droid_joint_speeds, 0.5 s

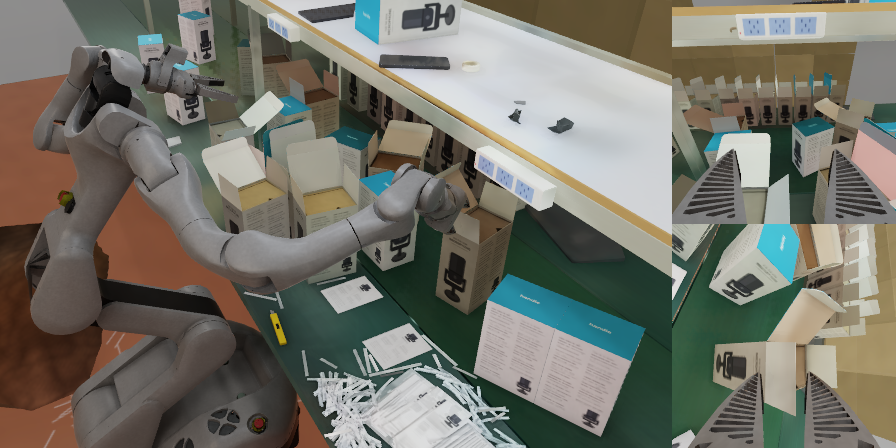R joints -29 -75 -1 -83 0 27 64, 635 -416 299, 67 38 -64, 62 18 76, 57. L joints 88 33 -106 -166 -157 69 54, 334 320 408, 93 -1 -37, -2 -100 -3, 119. Base. Camera -161 -1315 1078, 38 73 -56, 89 -46 0

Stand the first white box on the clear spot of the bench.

[-0.02, 0.09, -0.06, 0.01, -0.14, -0.02, -0.17, 0.61, 0.00, 0.00, 0.00, 0.00, 0.00, 0.00, 0.00, 0.01, 0.000, 0.000, 0.002]
